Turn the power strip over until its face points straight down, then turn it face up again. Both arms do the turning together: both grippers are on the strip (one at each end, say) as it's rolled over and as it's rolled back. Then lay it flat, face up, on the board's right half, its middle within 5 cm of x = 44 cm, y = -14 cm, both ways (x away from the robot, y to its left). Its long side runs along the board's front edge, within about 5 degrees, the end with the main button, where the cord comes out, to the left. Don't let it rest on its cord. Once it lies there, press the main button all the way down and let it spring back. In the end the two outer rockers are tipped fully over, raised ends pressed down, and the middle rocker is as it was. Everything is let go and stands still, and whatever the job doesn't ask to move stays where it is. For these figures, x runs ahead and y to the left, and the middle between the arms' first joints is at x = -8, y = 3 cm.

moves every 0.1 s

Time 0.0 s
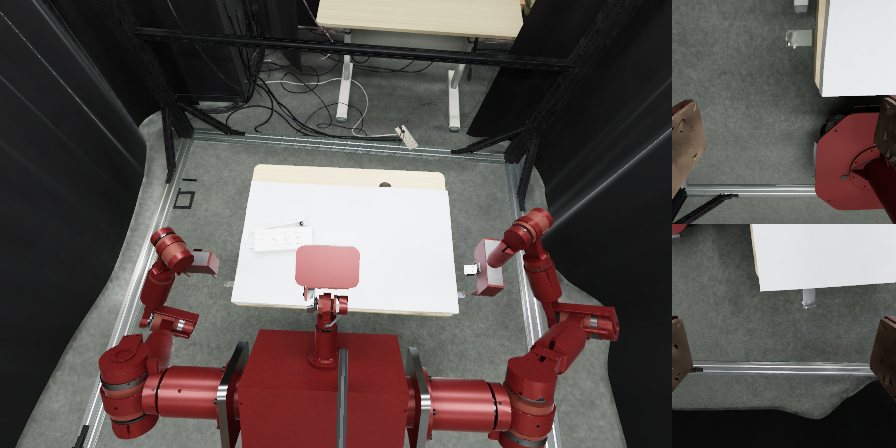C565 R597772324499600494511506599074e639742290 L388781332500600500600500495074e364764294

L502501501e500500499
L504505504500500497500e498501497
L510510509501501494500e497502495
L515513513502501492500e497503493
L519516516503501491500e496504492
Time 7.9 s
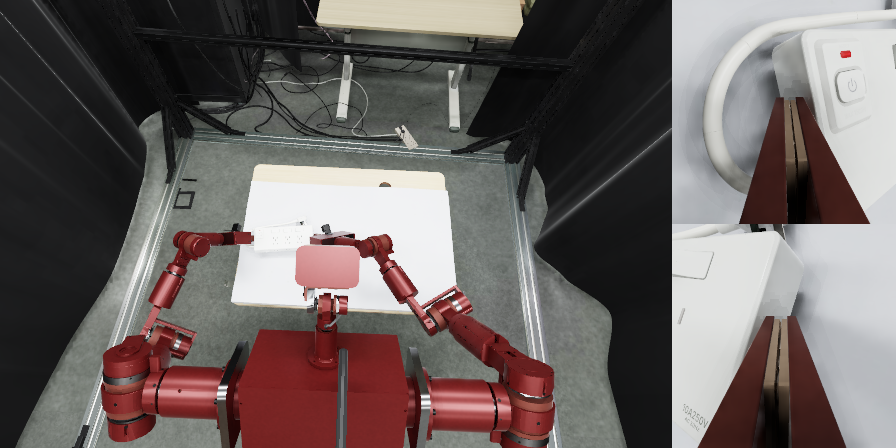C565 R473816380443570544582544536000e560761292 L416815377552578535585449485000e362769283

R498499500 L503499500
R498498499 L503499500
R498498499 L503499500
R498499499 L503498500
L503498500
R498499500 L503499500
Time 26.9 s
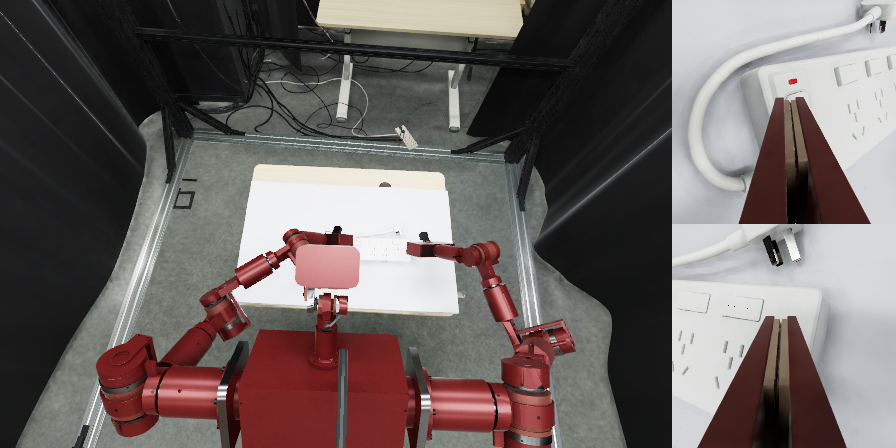C565 R558812370458579544591539517000e623766276 L507812372563574524577442475000e408758305

R487497507496499500500 L506499503e502491508
R487497507496499500500 L506499503
R492498505 L503500503
R492498504497500500500 L504500502500499500500
R489499505496500500500 L505500503
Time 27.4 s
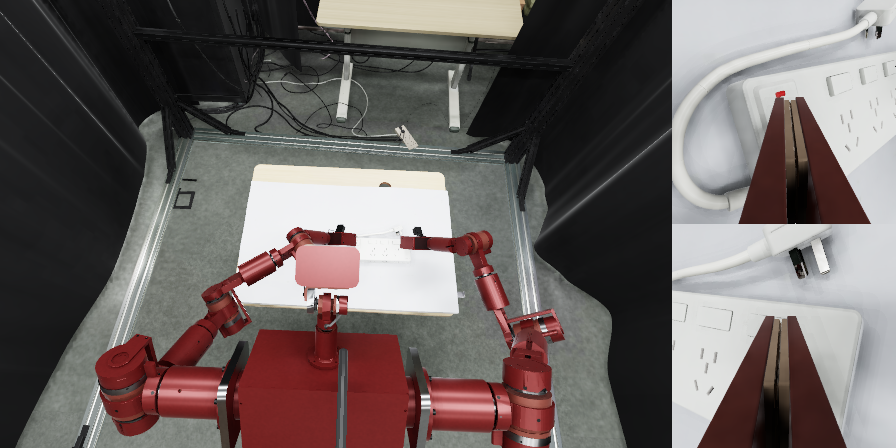C565 R553811373458582538591540515000e617764283 L509812373563574525578442476000e410755307

R488497506496499500500 L505500503e503491507
R489498504496499500500 L505500502e501491508
R490498505 L503500503
R491498504498500500500 L503500503
R492498503497500500500 L504500502
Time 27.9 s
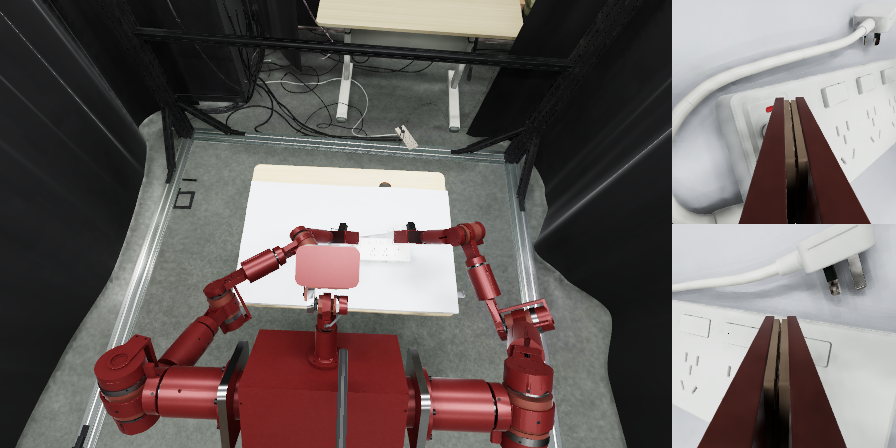C565 R548810376457584533590541513000e611763289 L511812375563574525578442476000e412752309

R493499504497500500500 L503500501
R494499503 L503499501
R495498503499500500500 L503500501e500493506
R495499502498500500500 L503500501500499500500e499492506
R496499502
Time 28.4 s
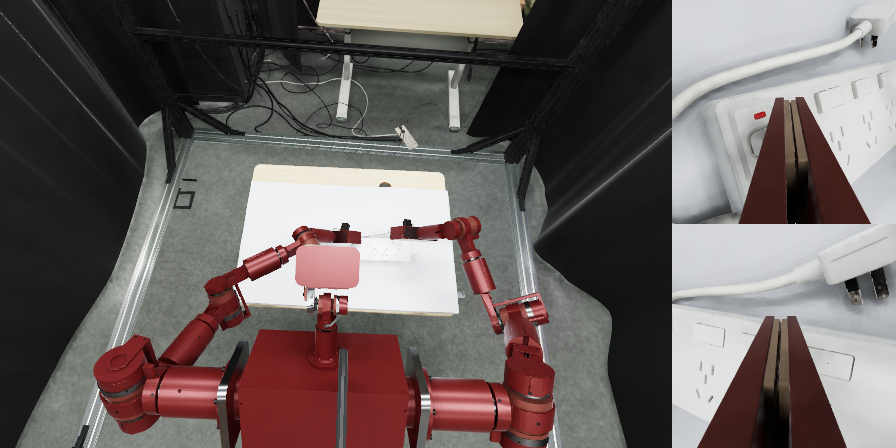C565 R545809378457585530590541511000e608761293 L513812375562574525578442477000e413750311

R499501501 L500502501
R500503500 L500504500
R500504500 L500504500
R500503500 L500503500
R500502500 L500503500e499495504
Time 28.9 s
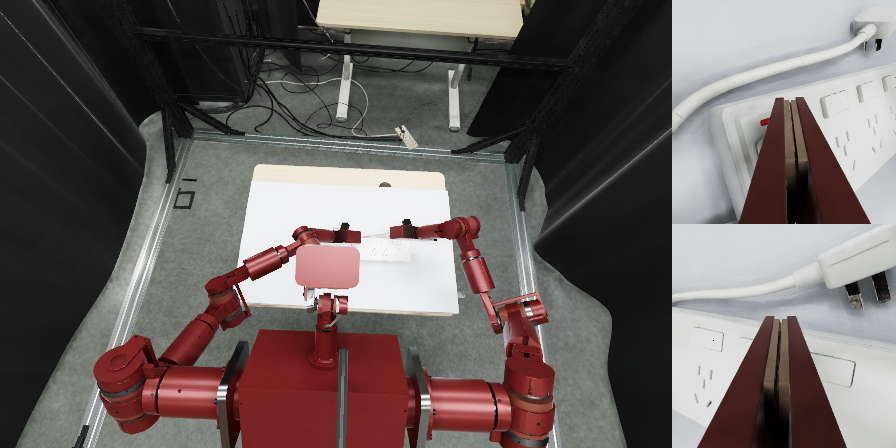C565 R545810378457585530590541511000e608761293 L513814375562574525578442477000e413750311

R500502500 L500503500e498494505
R500502500 L500502501
R500502499
L500501499
R500501500 L500502499
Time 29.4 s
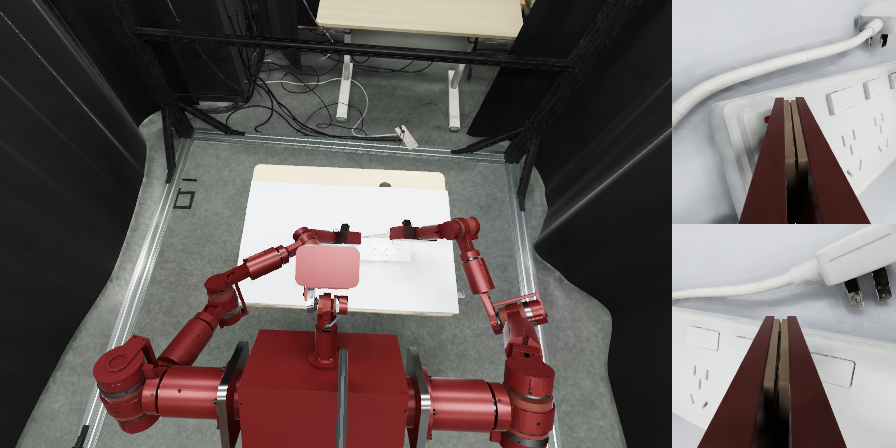C565 R545811378457585530590541511000e607761293 L513814375562574525578442477000e413748312

L500503500
R500501500 L500502500
R500502500 L500502500e499495504
L500503500e499494504
L499503501
